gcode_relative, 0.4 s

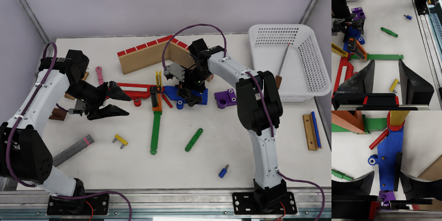R 405 -80 29, 2 48 -88, 100 -8 -2, 81. L 255 137 203, -5 -64 -77, -100 8 0, 50. Camera -177 -14 929, 50 3 -87, 0 -100 -3

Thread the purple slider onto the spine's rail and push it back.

T1 G91 G1 X-4.8 Y-8.7 Z42.6 A-2.4 B3.2 C-6.7 S80.6
T2 G91 G1 X0.0 Y0.0 Z0.0 A0.0 B0.0 C0.0 S50.2
